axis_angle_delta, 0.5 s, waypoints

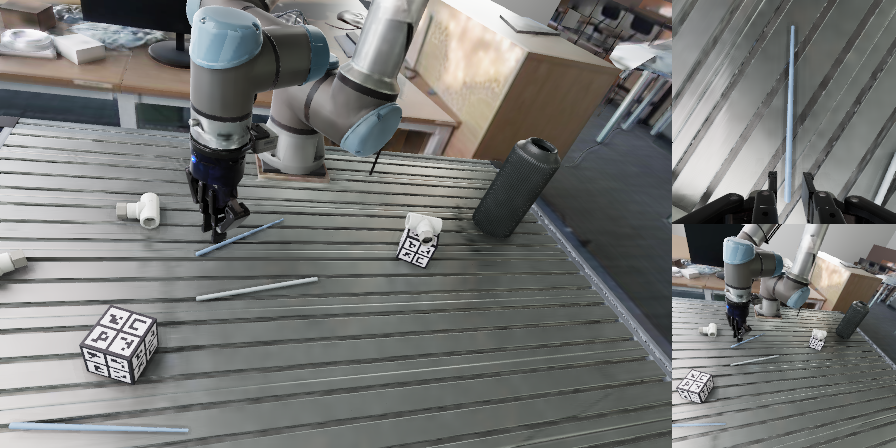R 280 -168 47, 0 0 -100, 86 52 0, 22. Camera 774 -192 519, -70 32 -64, 22 95 23

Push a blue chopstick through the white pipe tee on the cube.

position: -0.1 0.1 -3.1; rotation: 0.63 0.45 0.63 0.2; gripper: 2.2
